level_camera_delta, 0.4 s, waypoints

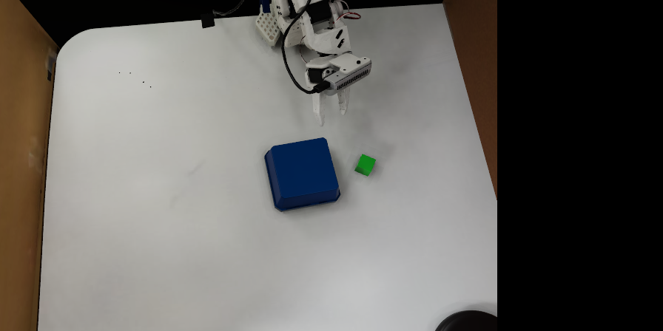R 135 668 338, 27 68 -68, 81 23 55, 41. Camera 749, -1 94 35, 100 1 0

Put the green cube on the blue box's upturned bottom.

R549519464507459531509
